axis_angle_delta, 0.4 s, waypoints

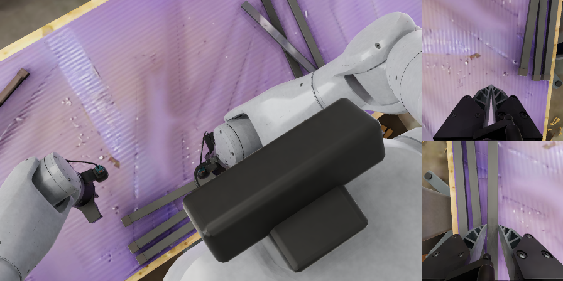R 181 -35 40, 1 26 -97, 100 -7 -1, 20. L 283 223 84, 1 -9 -100, -100 -3 0, 0. Camera 59 53 1147, 17 -11 -98, -54 -84 0

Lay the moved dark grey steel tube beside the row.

right position: -0.5 2.0 -0.3; rotation: -0.02 -0.06 1.00 5.7; gripper: 0.0
left position: 0.0 0.0 0.0; rotation: -0.28 0.83 -0.48 0.1
